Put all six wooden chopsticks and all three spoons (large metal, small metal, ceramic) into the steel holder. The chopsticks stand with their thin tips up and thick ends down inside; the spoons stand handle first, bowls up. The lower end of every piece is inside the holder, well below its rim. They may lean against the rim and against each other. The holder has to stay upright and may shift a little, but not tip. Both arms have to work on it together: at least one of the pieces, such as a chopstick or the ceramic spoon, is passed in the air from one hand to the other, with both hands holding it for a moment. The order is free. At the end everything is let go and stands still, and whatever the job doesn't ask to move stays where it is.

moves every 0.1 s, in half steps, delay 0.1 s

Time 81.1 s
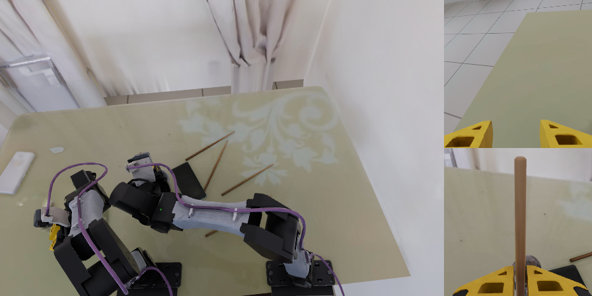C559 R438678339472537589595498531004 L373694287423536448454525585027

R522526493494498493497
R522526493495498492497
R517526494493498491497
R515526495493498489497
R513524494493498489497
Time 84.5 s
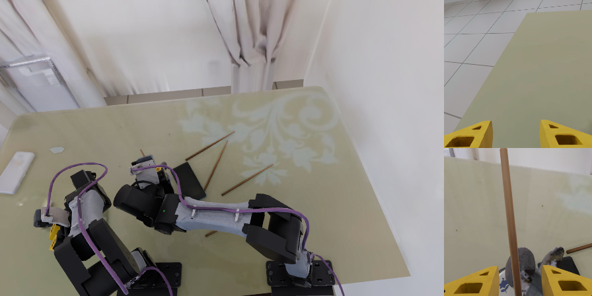C559 R440681338472540587595496532024 L373694287423536448454525585027

R503506499
R503506499
R514506492498502493500 L503504503495504490500
R524506487498506489500 L504510508492506482500
R528496476496504488500 L507514515488512470500
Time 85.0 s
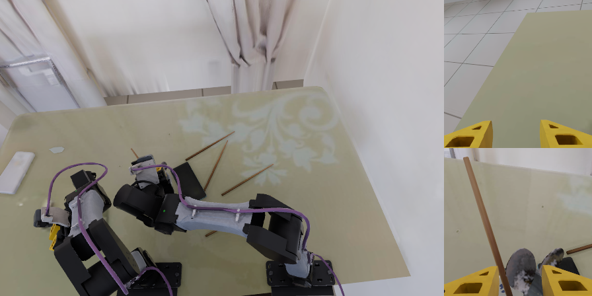C559 R440681338472540587595497532024 L373694287423536448455525585027

R527488467496504488500 L508518524484516458500
R529480472494502493500 L508518541483520449500
R531476484492500497500 L510518553480524444500
R549478505492504499500 L513520564480528439500
R560488516487504500500 L518520573478532437500
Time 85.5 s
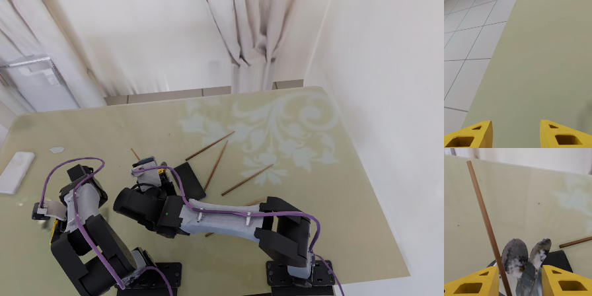C559 R443676334472542586594496533024 L373694292427546451467539586027

R580508527484506496500 L522518580478534437500
R594526534482508491500 L524518585478534437500
R569538521483506487500 L525520560483526449500
R567538516483506487500 L527520559482526451500
R571540515483508489500 L532520563480528450500
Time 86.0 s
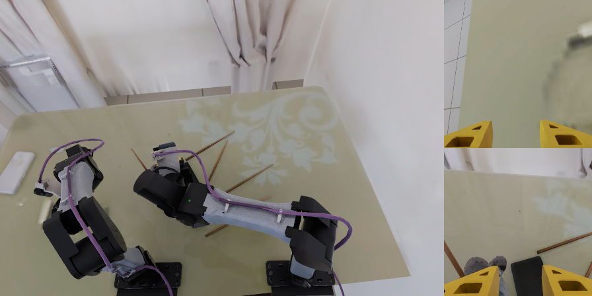C559 R456669340474543586596502528024 L373694306434562458494552585027

R569542515484508490500 L529518562484524456500
R579536518486512491500 L534520564484526458500
R581534517486514491500 L539520561482526457500
R572538514485514488500 L537520556483524460500
R579536516485518488500 L541522562483526460500
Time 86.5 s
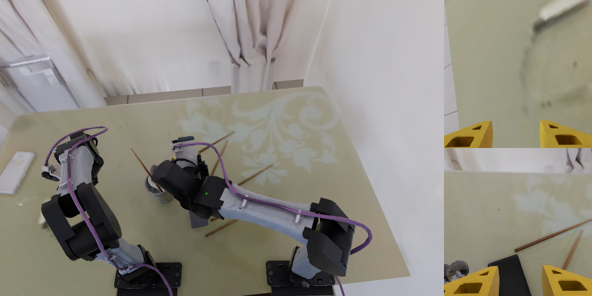C559 R469669345480546587598503521024 L376695318440570462515557581027

R586536516486520486500 L546524561479526458500
R582536513488520487500 L544524559480526461500
R588530515490524486500 L551526564480528461500
R591526519490528486500 L556528563479530458500
R582528515491526484500 L552526555480526463500
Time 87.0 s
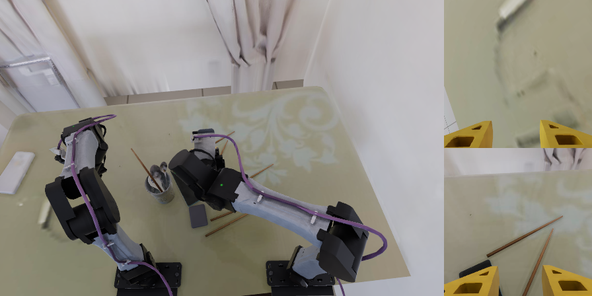C559 R482668349491548587600503509024 L380696330446576465535559573027

R587524519493530485500 L557532559478528462500
R587518519495530485500 L563534559476530461500
R579516518495528485500 L559532554479526465500
R580512519496528488500 L565536554479528465500
R580510519496528488500 L571538551477530464500
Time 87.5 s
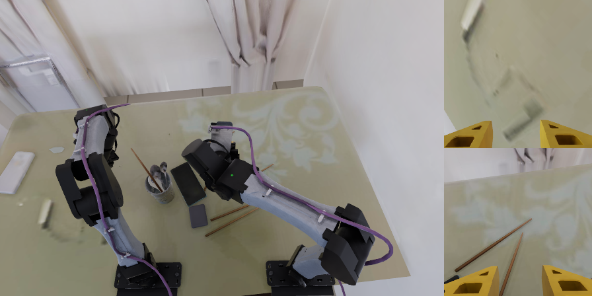C559 R494668355505549587600500495024 L387699343451581468555557561027

R575508517495524490500 L566536547478528466500
R577508517495526490500 L574540548476530466500
R579508516495526492500 L579542546476532468500
R574510514495524492500 L575540540477528470500
R577508516496526492500 L584544537475530470500
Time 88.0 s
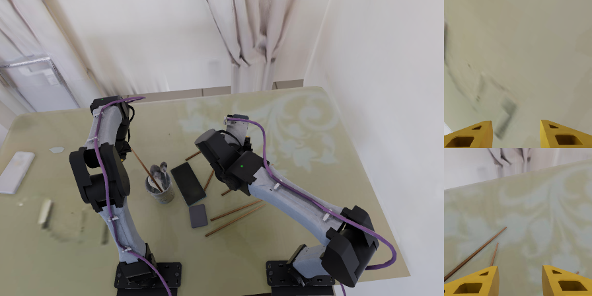C559 R506667360517549586598499481024 L396703355455584470570554546027

R580508514496526492500 L589546535476532468500
R574510512495524492500 L583544528477530470500
R579512512495526490500 L592544521477530470500
R579512512493526489500 L598544517476532472500
R575512510493524489500 L593540513476530472500
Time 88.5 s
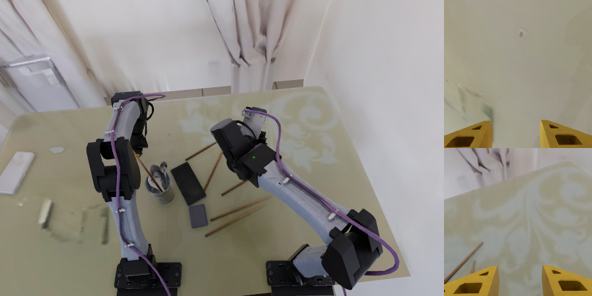C559 R518665364527548583595500469024 L408708363457586473582549528027

R577512511493526489500 L600540507475532474500
R579510512493526489500 L604540500475532474500
R574508512493524489500 L598538493475530474500
R574508514495524490500 L605536487475530474500
R573506516495524492500 L607536482475530476500
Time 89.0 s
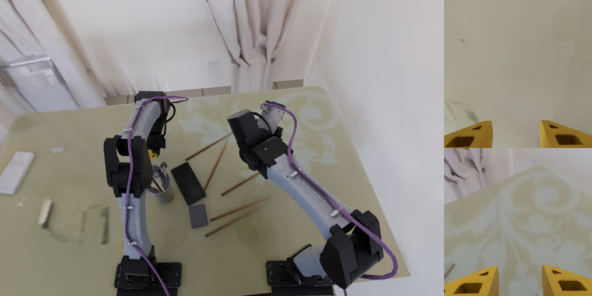C559 R531665368540548579589500455024 L424711367459588476590543508027

R570504517495524490500 L604534478475530476500
R569504521495524490500 L607534469475532476500
R566504524495524490500 L608532461472532477500
R565508526495524492500 L606532454472530477500
R565512526493524491500 L607528446474530478500
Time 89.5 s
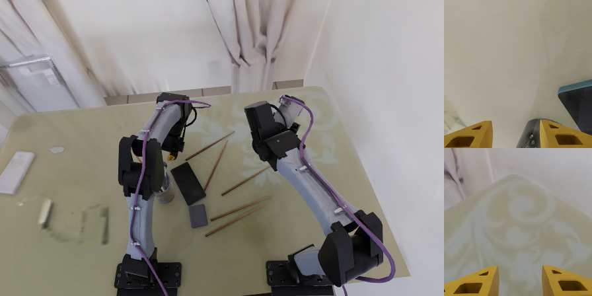C559 R544663371551546573582500443024 L441713366462590480592536487027

R565512526493522491500 L606524439474530478500
R565512526493522491500 L606516439476530478500
R547514522495516492500 L582506456482522479500
R547514524495516492500 L579498454484522479500
R551512525496518492500 L581496447485522477500
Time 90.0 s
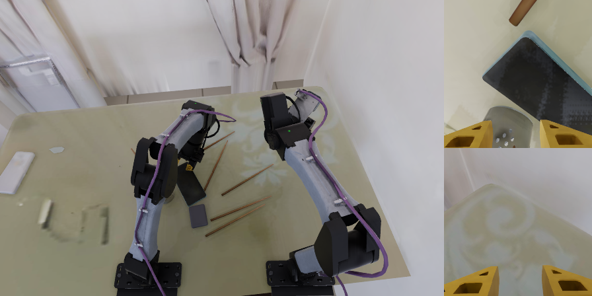C559 R556663374559546566575499434024 L457717359463590478590529466027

R562512529496522492500 L591492438485526477500
R549512524496518492500 L581492449487522478500
R549510524496518492500 L583492447489522479500
R553510524496518494500 L582494445487522478500
R565510526496522494500 L590494435485526477500
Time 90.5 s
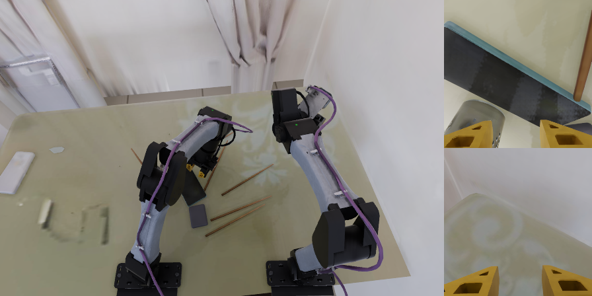C559 R565663376566545560568498427024 L469716352464591480585523452027

R552514521496518494500 L576494445486520480500
R549516522494518493500 L577494441486522480500
R553516524494518493500 L578494439486524480500
R567516527495522492500 L585494431487528478500
R573518522494524493500 L593492426487530478500
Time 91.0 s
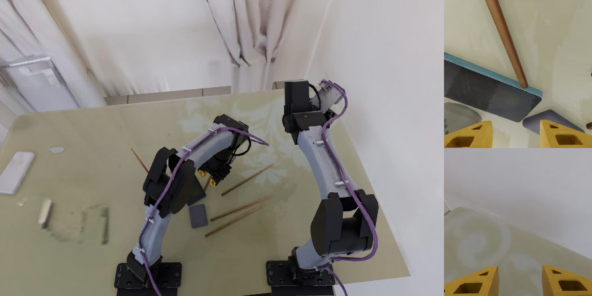C559 R575662379572544554560499420024 L481715345466592483578517439027

R573520522494524493500 L597492422487530478500
R568518523496522494500 L591494425486528480500
R566520522496520494500 L589494426486528480500
R561522520496518494500 L587492430489528479500
R554522520494516493500 L584490435489526479500
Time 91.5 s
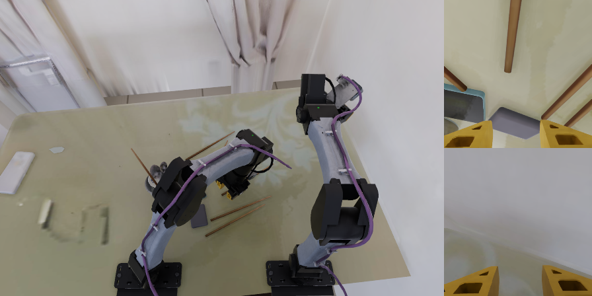C559 R587662382579542545550499413024 L496715333468594487565512425027

R541522517493514495500 L567490450489520479500
R536520518493512495500 L561488456490516481500
R532520516493512495500 L557488461490514481500
R533524514493512495500 L556488463490514481500
R532526512492510497500 L553490460489514483500
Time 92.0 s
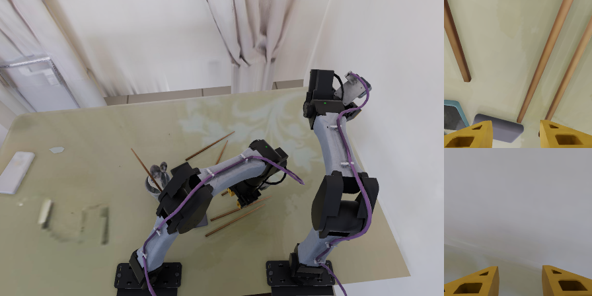C559 R593661384582541541545499411024 L505715327470595490556509417027

R528526510492510497500 L547492464488512485500
R524524511492508497500 L541492468488508485500
R523524513492508497500 L539494470488508485500
R523528513492508497500 L539496470488508487500
R525528513492510497500 L542496466488510487500
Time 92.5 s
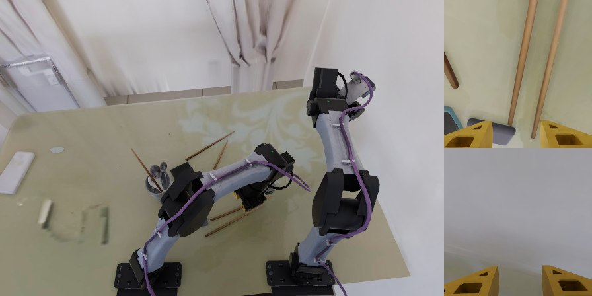C559 R596661384583541539542500409024 L508714325472596491552507415027

R526528512492510497500 L542496466490508488500
R521526512492508497500 L534498470487506489500
R518526509492508497500 L529500474486504491500
R514526507492506497500 L525500477486504491500
R514526509492506497500 L523502477488504491500
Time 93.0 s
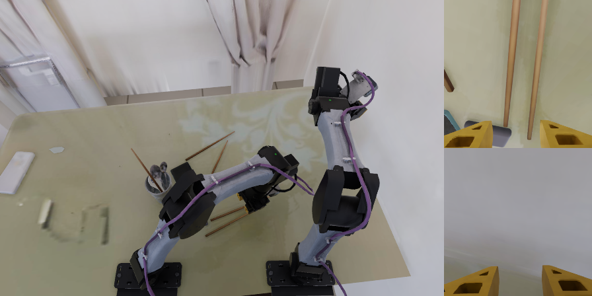C559 R598662385584540537541499409024 L511713323474596493549507413027

R514526509492506497500 L522504476486504491500
R514526509492506497500 L521504478488502493500
R512524507492506497500 L517504483491502495500
R508514503494504498500 L510504489494500498500
L501510492
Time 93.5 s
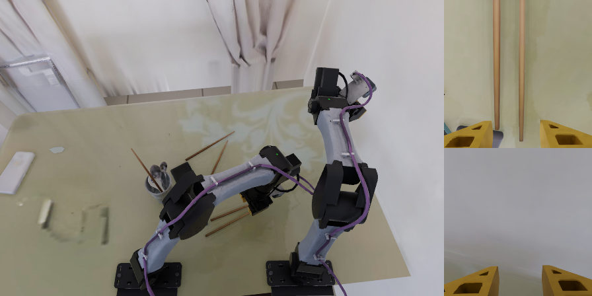C559 R599665386585541534539496408024 L514712321478597490548501412027

R501496498 L497510497
L496508501
L496506501
L496504501
L496500501
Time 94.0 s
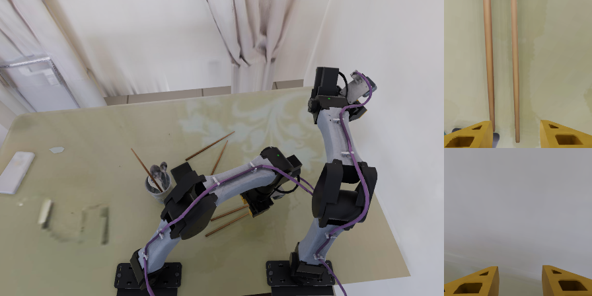C559 R600665386585540533538496408024 L515713320478597488548500412027

L496500501
L496500501
L496500501
L496500501
L496500501
L496500501
L496500501
L496500501
hold
L508516507502500494492
L520532514506500489492
L519550511505500491495
L518556509505500491500
L514546507504500495500
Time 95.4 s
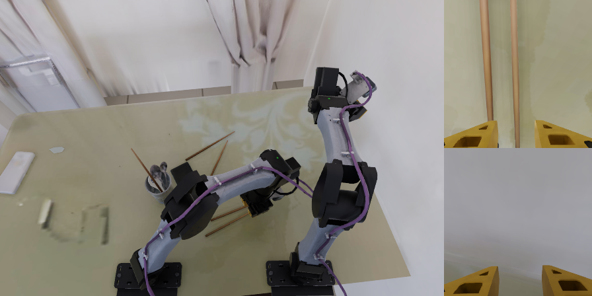C559 R600665386585540533538495408024 L515717320479597488548500412020

L511544506
L511540506501500496500
L508540503
L507534505
L505530504501500498500
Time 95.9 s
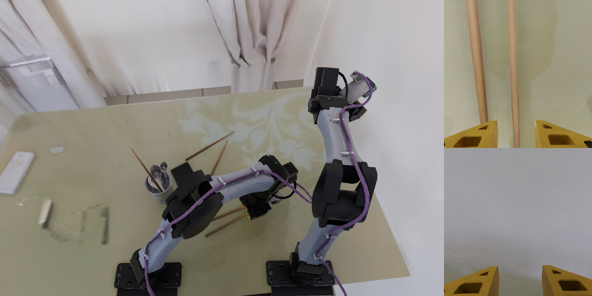C559 R600665386585540533538495408024 L514724320478597488548500412020

L507528505
L507524505
L505522504
L503522503500500500500
L502520501
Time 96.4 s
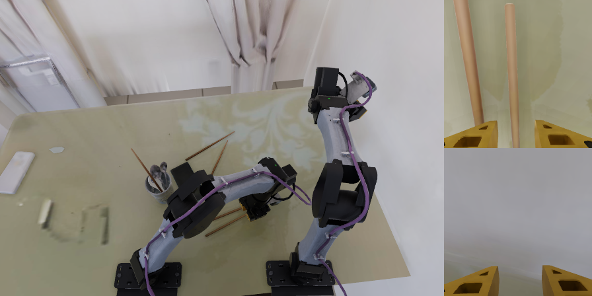C559 R600665386585540533538495408024 L514727320478597488548500412020

L500520500499500502500
L500516500
L502514501
L504512501
L504512501
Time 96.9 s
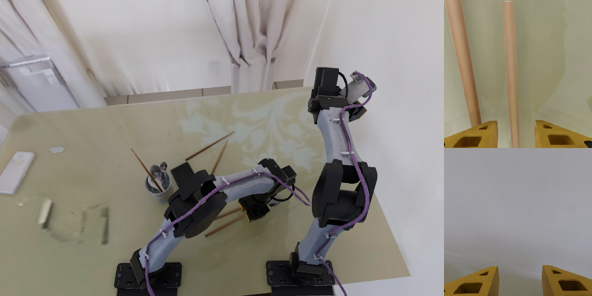C559 R600665386585540533538495408024 L513728319477597487548500412020

L504512501
L504512501
L504510501
L502506501
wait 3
L502502501501500498479
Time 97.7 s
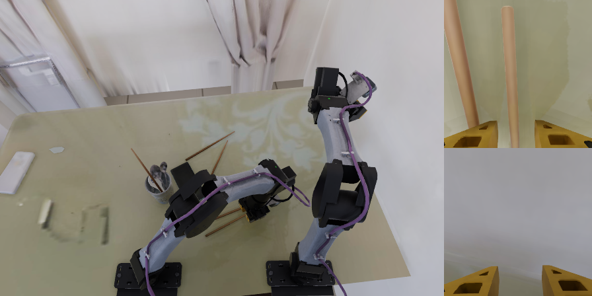C559 R600665386585540533538495408024 L514729319477596487548500412020

L502502501501500498479
L502502501500500500494
hold
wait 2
R492514493497498508500 L489482496498498506496
R483528487493498514500 L476464489496498511496
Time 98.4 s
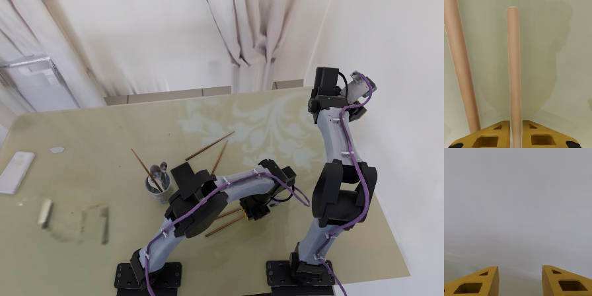C559 R600665386585540533538495408024 L514729320477597487548500412004

R473542480489496524500 L476440502505490508496
R464548476488496527500 L477416515516482504496
R453552472488496534500 L474398531530476494496
R443552469486494538500 L471380545540470485496
R434548470488494538500 L456370544546468480496
